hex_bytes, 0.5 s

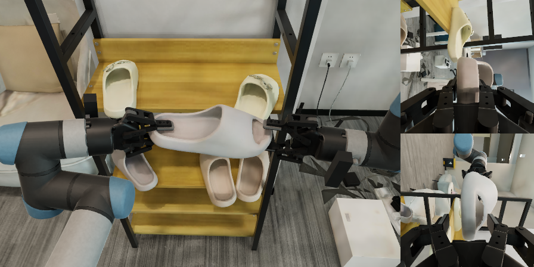R 142 485 455, -98 -1 20, 0 -100 -5, 61. L -82 462 448, 94 18 28, 20 -98 -3, 25. Camera 1401, -1 72 69, 100 1 0

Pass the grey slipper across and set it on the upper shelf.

7FF8018418058067F247F800800800800800800FFC
